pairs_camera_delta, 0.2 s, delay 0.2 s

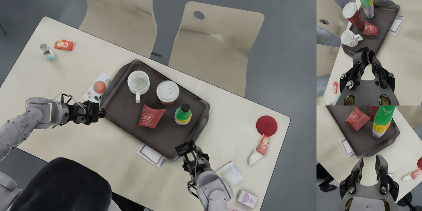R 120 177 1368, -25 -43 87, 89 -45 3, 35. L -213 30 1386, 80 2 60, -7 100 6, 0. Camera 1530, 0 -22 -98

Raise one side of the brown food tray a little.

R: position x=-23 y=+3 z=+15 rotation rx=-2.0 ry=-0.6 rz=-5.5 grip=-1 | L: position x=+37 y=+38 z=+7 rotation rx=+2.5 ry=+0.3 rz=+7.8
